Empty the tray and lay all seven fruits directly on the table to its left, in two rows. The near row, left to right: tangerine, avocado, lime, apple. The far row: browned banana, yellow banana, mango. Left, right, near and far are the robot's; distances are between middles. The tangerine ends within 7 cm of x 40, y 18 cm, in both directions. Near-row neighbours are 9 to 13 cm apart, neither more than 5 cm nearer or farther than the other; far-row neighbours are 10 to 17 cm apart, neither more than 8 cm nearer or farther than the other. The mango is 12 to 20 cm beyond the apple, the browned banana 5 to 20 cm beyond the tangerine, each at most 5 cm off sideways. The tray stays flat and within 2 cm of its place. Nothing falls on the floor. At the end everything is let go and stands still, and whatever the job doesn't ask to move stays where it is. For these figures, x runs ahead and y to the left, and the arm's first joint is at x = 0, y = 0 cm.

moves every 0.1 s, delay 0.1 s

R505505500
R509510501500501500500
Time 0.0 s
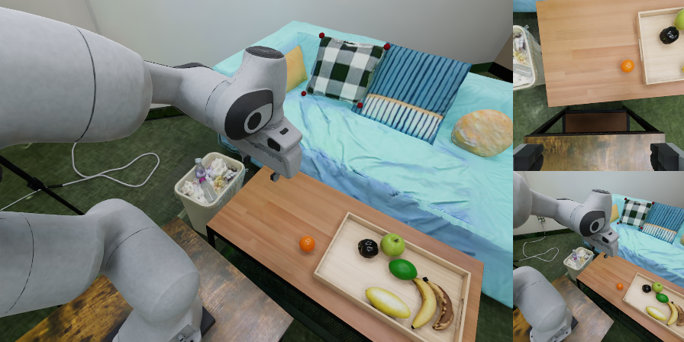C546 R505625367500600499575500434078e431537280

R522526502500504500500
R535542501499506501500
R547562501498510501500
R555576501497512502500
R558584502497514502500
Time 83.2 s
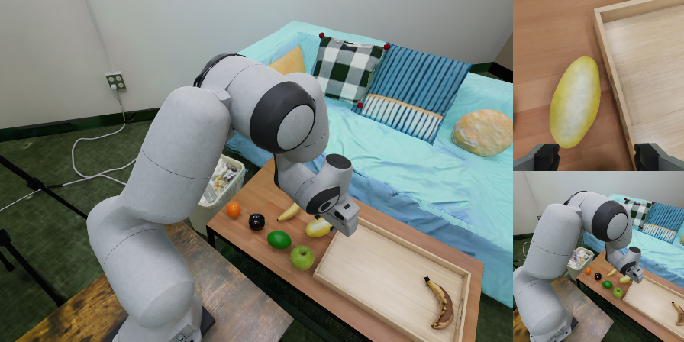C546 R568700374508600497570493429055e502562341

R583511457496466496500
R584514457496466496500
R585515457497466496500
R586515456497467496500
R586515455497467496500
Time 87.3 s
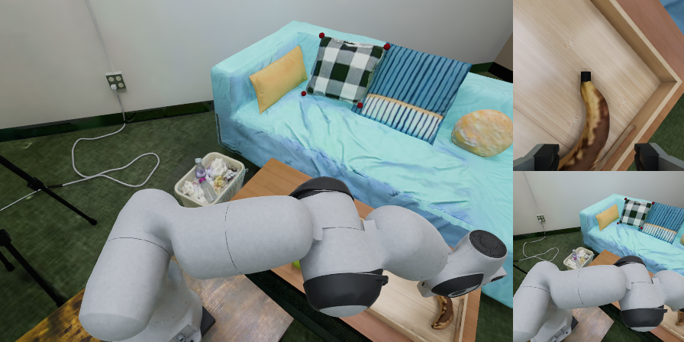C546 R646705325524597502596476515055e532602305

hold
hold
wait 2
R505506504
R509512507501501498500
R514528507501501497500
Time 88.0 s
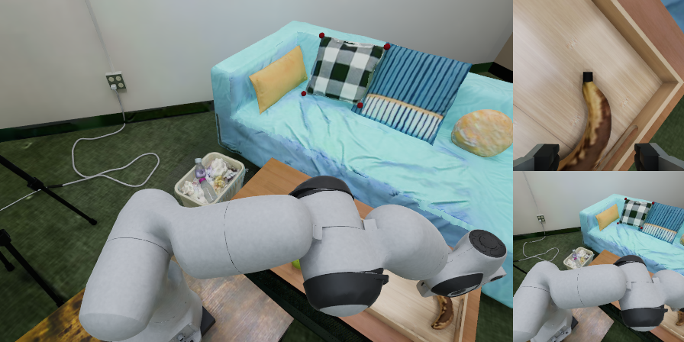C546 R646705325524597502596476515055e532603305

R519545506501501496500
R523551505501501496500
R524552503501501496500
R521542502501500496500
R518531501501500497500
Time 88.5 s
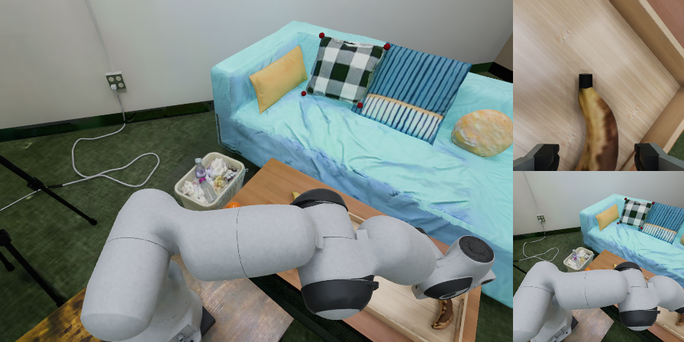C546 R648718327525597502596475514055e533614307

R514518500501500497500
R511509499
R508505498
R506504498
R505504498501499499495
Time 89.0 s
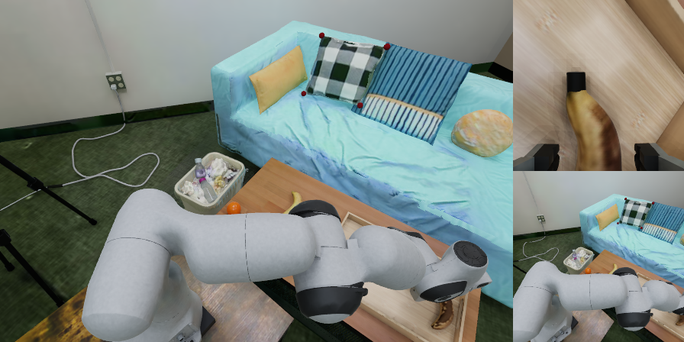C546 R650722328526596502596474514055e532622309

R505505498501499499495
R505505498501499499492
R505504498501499499492
R505505498501499499492
R505504498501499499492
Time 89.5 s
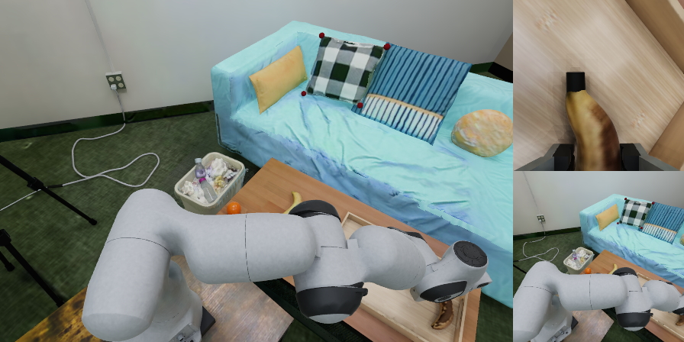C546 R650722328526597502596474514037e532623309

R506503498501499499492
R505501499501499499492
R504501499501500498492
R503500499501500498495
R502500500501500499495
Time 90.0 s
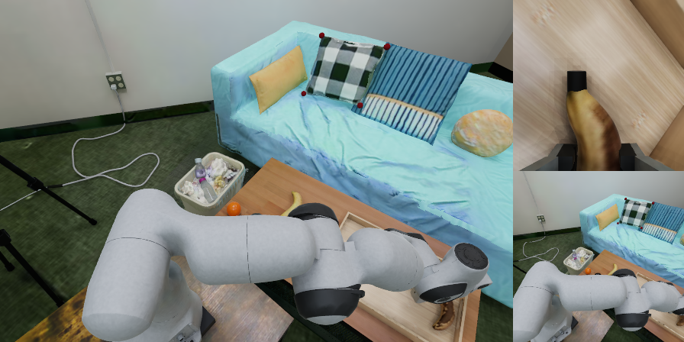C546 R651723327526596503595474515027e532625309

R502499500501500499506
R502499500
hold
hold
hold
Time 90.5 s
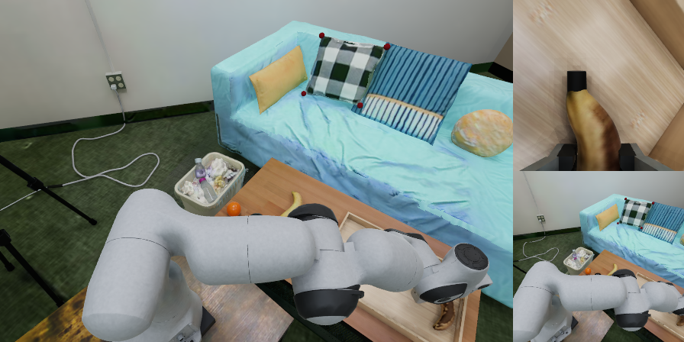C546 R651723327527596503595473514027e532626309

R501492500
R501484500
R494465505
R486446510
R463441527499501502500
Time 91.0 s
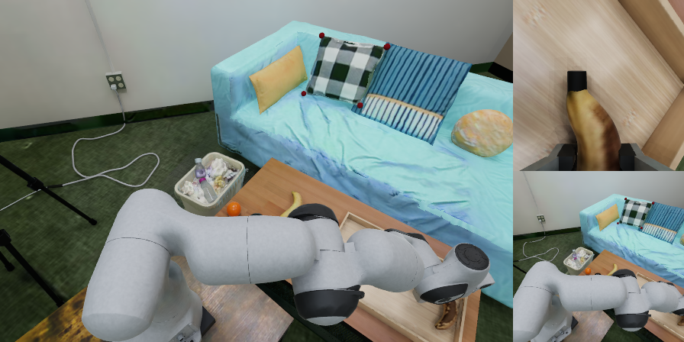C546 R653719328530595504594469515027e532620310

R440441540499503504500
R419455551498505505500
R405468553496506505500
R400479549495507505500
R400484544495508504500
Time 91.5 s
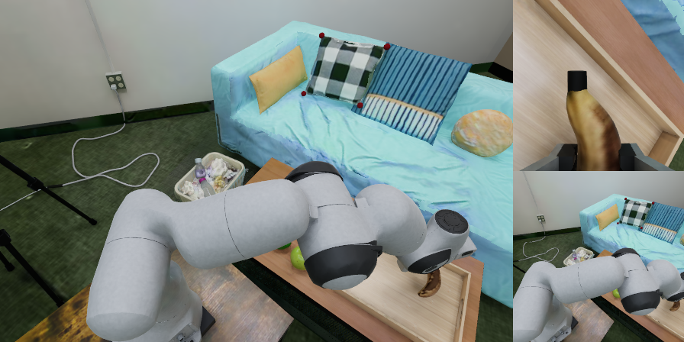C546 R635707351529595506595470512027e530597317

R402485541496509503500
R406484539496509502500
R408483539496510501500
R410482540496510501500
R411481540496510501500
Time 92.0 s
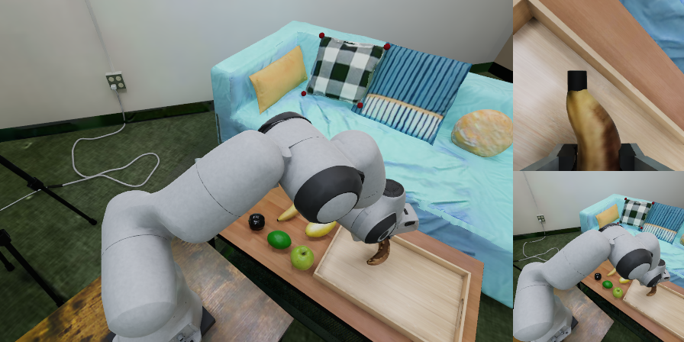C546 R608708371528596504596472506027e521583333

R413481540497510500500
R414481539497510500500
R416482538498510500500
R417483538498511500500
R419483537499511500500
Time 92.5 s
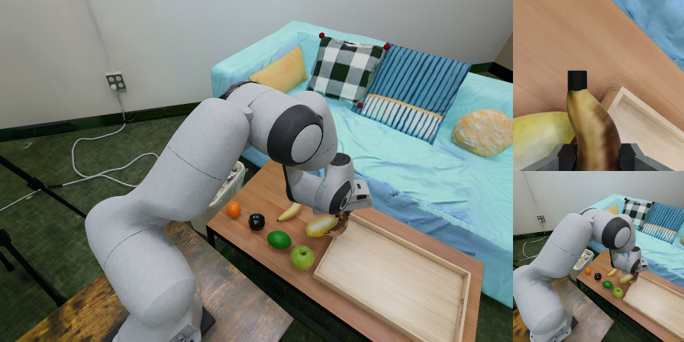C546 R577708397527596500596473499027e503575354

R420484537499512500500
R421484536498512500500
R422485536498512501500
R423485536497512501500
R426488537498511501500
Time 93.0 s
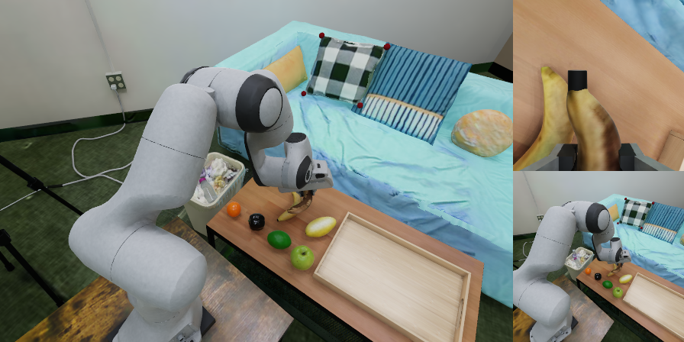C546 R551708417527596499596473492027e486573366

R430492538497511500500
R439506537498510499500
R446519537498510499500
R467533523498509499500
R484543511497508499500
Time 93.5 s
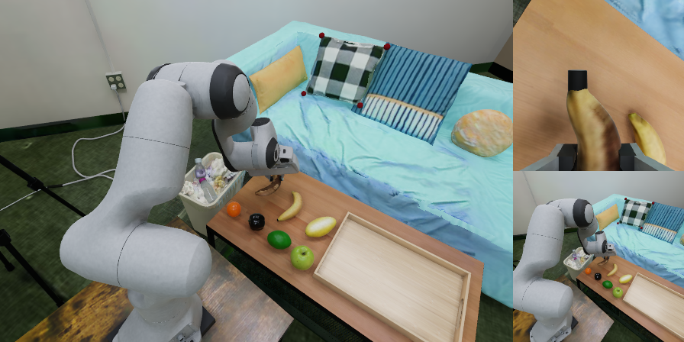C546 R521711438526597497596474486027e471577374

R499540499497507498500
R507532494498506498500
R508519494499506498500
R508508495500505499500
R506499493500505499500
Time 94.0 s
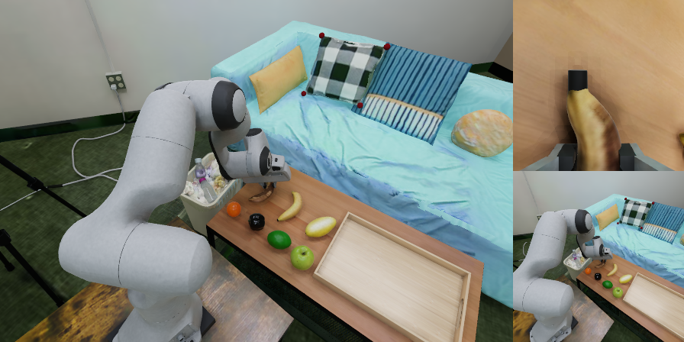C546 R519724439526596494595474486027e469587379

R505497490501505499500
R504497489500505499526
R504497489500505499526
R504497489500505499516
R504497489500505499500
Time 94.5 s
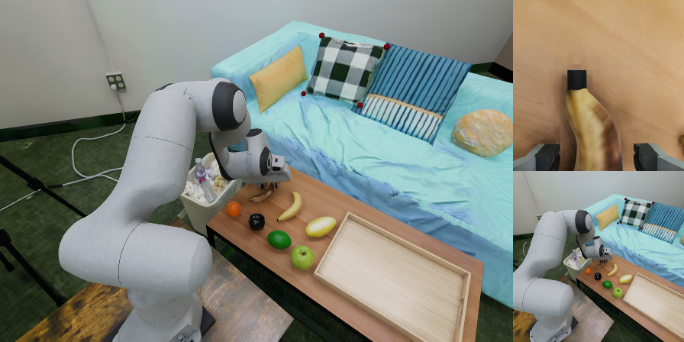C546 R519725439526596494595473486054e469588379

R504497490500505499500
R503496490500505499500
R502496491500503499500
R500496493
R498496495
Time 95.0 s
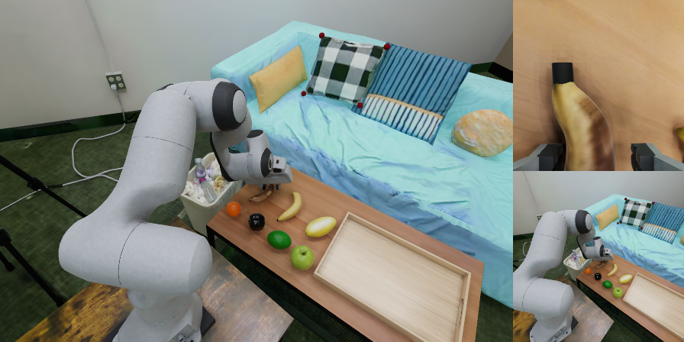C546 R521725437527596494594473481050e470588379

R497495497
R498495499
R498495500
R498495500
R499497500
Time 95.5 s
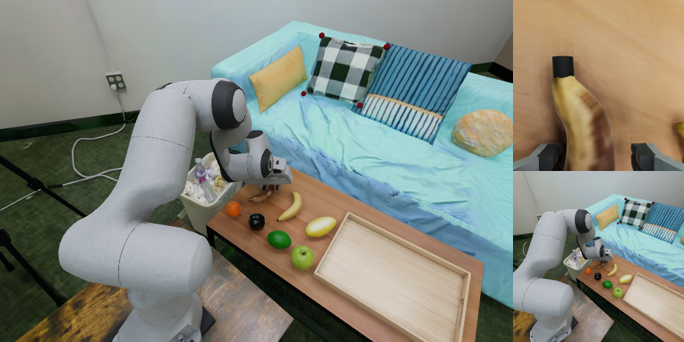C546 R520724436526596494594473481050e470587379

hold
hold
hold
hold
hold
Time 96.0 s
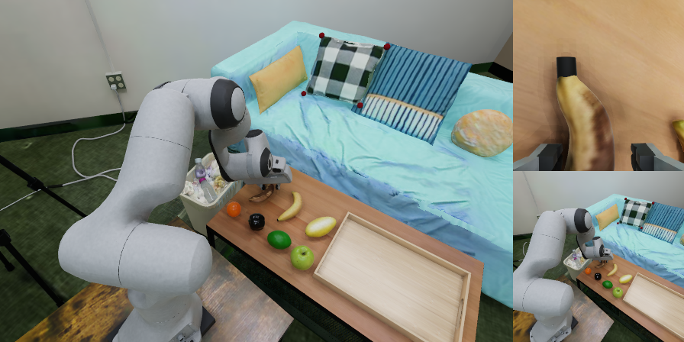C546 R520724436527596494594472481050e469586379

hold
R500495500
R500488500
R500468500
R500450500
R499429494501505503528
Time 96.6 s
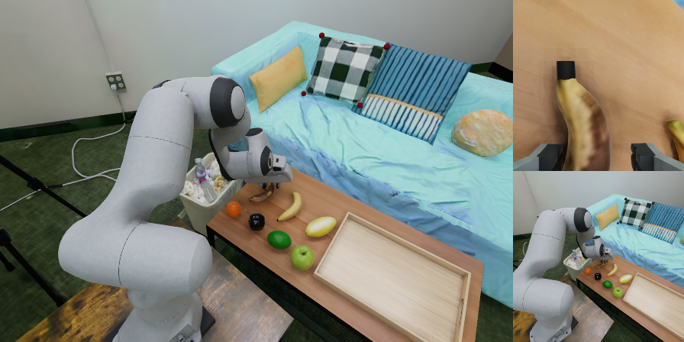C546 R521719437527596494594472481050e469581376

R497415488502509505528
R495411475503514508515
R493411464505518511500
R492418452506522514500
R491424445508524515500
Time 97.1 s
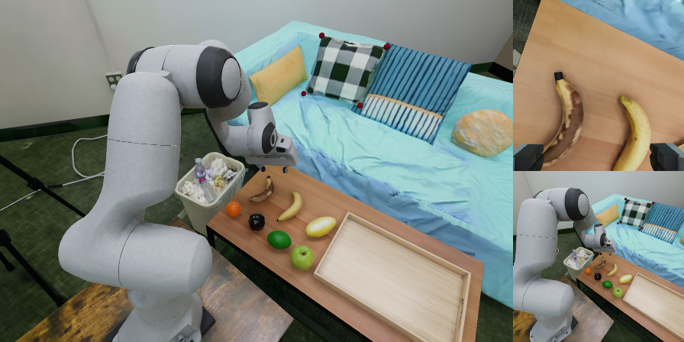C546 R522689430521597493591478465078e468559362

R489431439508524515500
R488434435508523515500
R488442437508520513500
R488448441507517511500
R489461455506512508500
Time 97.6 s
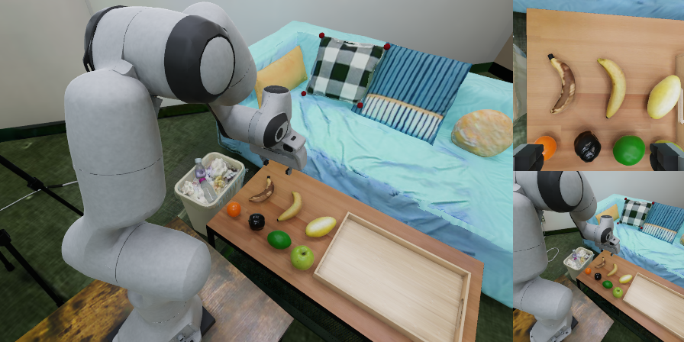C546 R521668410506600495581492442078e467542340

R491472468505508506500
R493484484504505504500
R496492494503503503500
R498497500503502502500
R500498503502501502500
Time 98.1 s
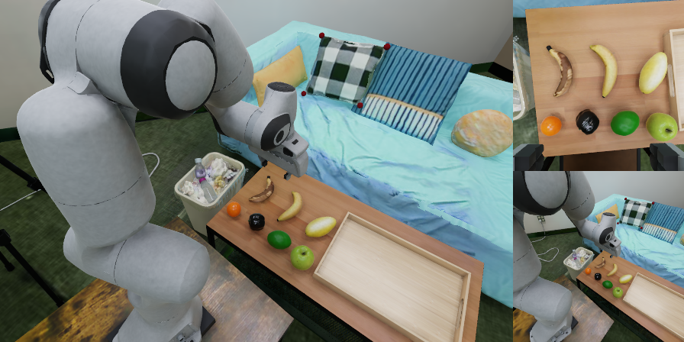C546 R518660399501600498576498435078e465535325

R501498504502501502500
R501497504503501501500
R502497504
R502497504
R502497504
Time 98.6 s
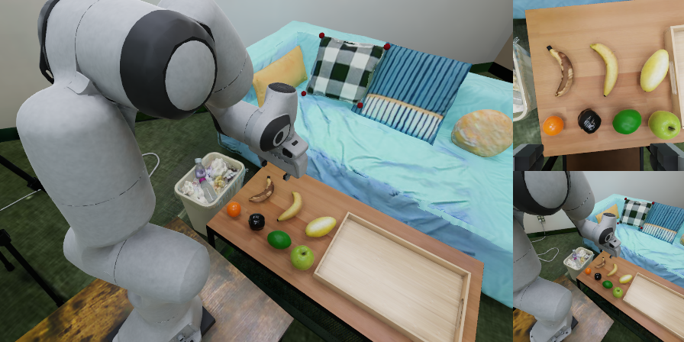C546 R518660399500600499575499434078e464535325

R502498503
R502499502
R502499501
hold
hold
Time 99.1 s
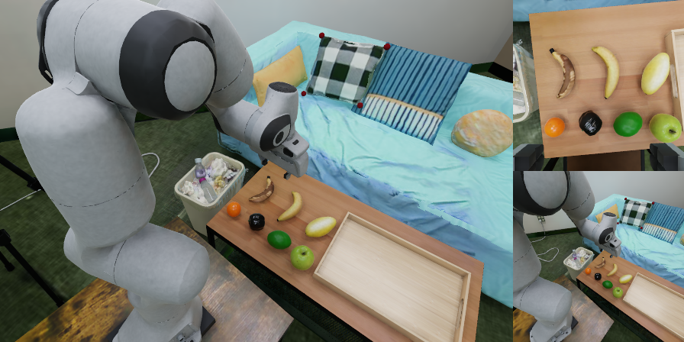C546 R518659400500600500576500435078e464535325

hold
hold
hold
hold
hold
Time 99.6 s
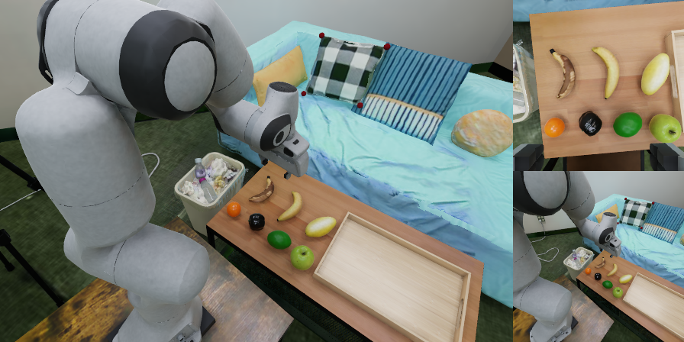C546 R519659400500600500576500435078e464535325

hold
hold
hold
hold
hold
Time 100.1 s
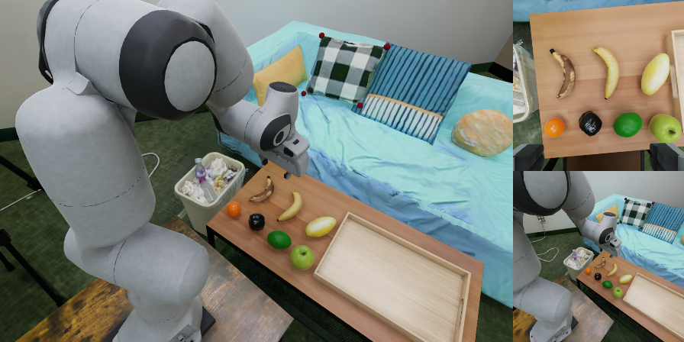C546 R519659400500600500576500435078e464535325

hold
hold
hold
hold
hold
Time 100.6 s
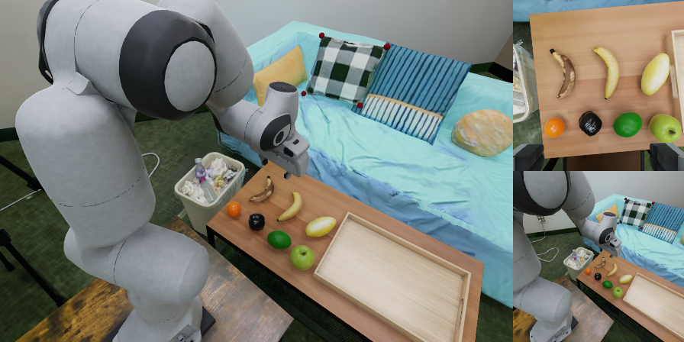C546 R519659400500600500576500435078e464535325

done
